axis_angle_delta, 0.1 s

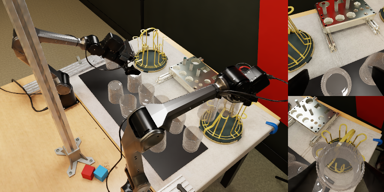R 414 -308 294, 55 35 -76, 53 -85 0, 69. L 320 162 161, 69 -28 -66, -36 -93 2, 100. Camera -220 -611 969, 41 54 -74, 79 -61 0

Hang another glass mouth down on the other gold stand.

right position: -0.2 0.2 1.3; rotation: 0.31 -0.55 0.78 3.3; gripper: 2.7
left position: -0.5 0.5 -1.6; rotation: 0.60 0.79 0.13 3.6; gripper: 10.0
